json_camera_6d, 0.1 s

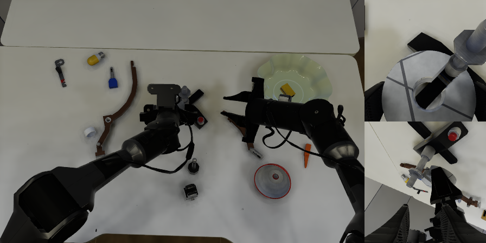R 112 -36 745, -65 -16 74, -15 99 8, 27. L -32 -34 855, 3 -29 96, 100 0 -3, 78. Camera 863, 0 -38 -93
{"right": {"position": [0.112, -0.036, 0.745], "rotation": [0.744, 0.058, 0.665, -0.150, 0.985, 0.081], "gripper": 0.027}, "left": {"position": [-0.032, -0.034, 0.855], "rotation": [-0.011, -0.957, -0.290, 1.000, -0.003, -0.028], "gripper": 0.078}}

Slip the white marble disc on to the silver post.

{"right": {"position": [0.112, -0.036, 0.745], "rotation": [0.744, 0.058, 0.666, -0.149, 0.985, 0.081], "gripper": 0.028}, "left": {"position": [-0.028, -0.035, 0.857], "rotation": [-0.003, -0.958, -0.288, 1.000, -0.002, -0.006], "gripper": 0.036}}
